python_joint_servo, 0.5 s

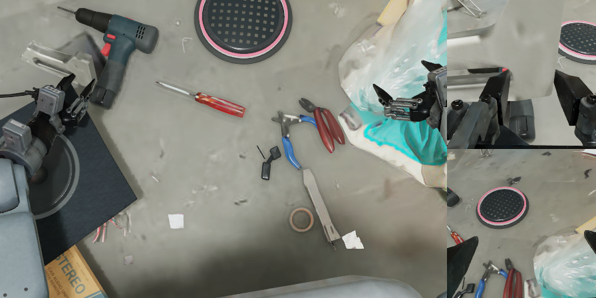R joints -105 43 55 127 49 -34 -7, 415 -318 371, 77 25 -58, 29 -96 -2, 101. L joints 66 -62 -36 -81 -12 10 42, 550 279 221, 75 -49 -44, -54 -84 2, 40. Camera 135 48 1336, 19 -3 -98, -16 -99 0
right.servo_j([-1.827, 0.743, 0.966, 2.219, 0.849, -0.602, -0.114])
right.gripper.move(0.101)
left.servo_j([1.159, -1.086, -0.627, -1.418, -0.203, 0.182, 0.729])
left.gripper.move(0.040)

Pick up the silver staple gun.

left.servo_j([1.169, -1.181, -0.581, -1.741, -0.156, 0.718, 0.534])
left.gripper.move(0.000)
